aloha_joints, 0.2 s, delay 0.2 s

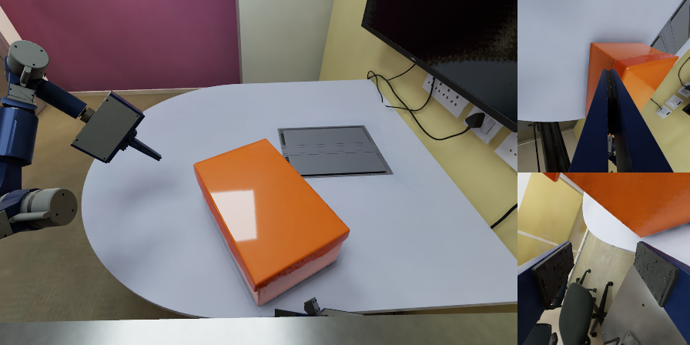R joints -132 83 84 -132 64 65 -21, 249 -34 72, 27 87 -42, 41 -50 -77, 61. L joints -147 -89 86 -62 -41 112 -47, 624 274 211, 5 -64 -77, 52 -64 57, 0. Torso joints 470. Base. Head 0 45. Camera 114 -3 668, 69 -1 -72, -2 -100 0
[-2.561, -1.548, 1.496, -1.079, -0.708, 1.951, -0.819, 0.00, -2.303, 1.445, 1.465, -2.298, 1.124, 1.143, -0.373, 0.71, 0.470, 0.000, 0.000, 0.000, 0.000, 0.783]

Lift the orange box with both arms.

[-2.561, -1.548, 1.496, -1.079, -0.708, 1.951, -0.819, 0.00, -2.303, 1.445, 1.465, -2.298, 1.124, 1.143, -0.373, 0.70, 0.470, 0.015, -0.008, -0.040, 0.002, 0.784]
